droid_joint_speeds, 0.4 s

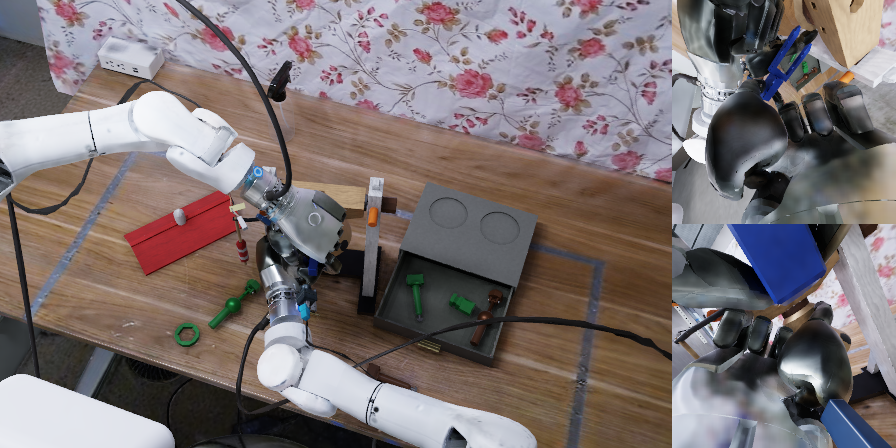R joints -4 -44 -95 -121 -147 21 53, 578 -13 241, 91 -35 22, -38 -91 13, 59, tips -4 -138 242, -5 -213 242, 9 -149 145, 31 -152 138, 49 -153 126. L joints -36 43 93 -98 24 -44 -18, 463 -42 274, 10 1 -99, 21 -98 1, 12, tips -29 160 222, -29 182 220, -17 159 128, 3 162 122, 21 171 111. Camera -113 -283 1311, 53 19 -83, 33 -94 0

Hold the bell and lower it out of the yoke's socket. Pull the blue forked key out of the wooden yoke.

[-0.11, 0.05, -0.10, 0.31, -0.18, -0.27, -0.08, 0.52, 0.000, 0.000, 0.000, 0.000, 0.000, 0.000, 0.000, 0.000, 0.000, 0.000, 0.000, 0.000, 0.000, 0.000, 0.000, 0.02, 0.06, 0.01, -0.09, 0.02, 0.04, 0.00, 0.99, 0.000, 0.000, 0.000, 0.000, 0.000, 0.000, 0.000, 0.000, 0.000, 0.000, 0.000, 0.000, 0.000, 0.000, 0.000]
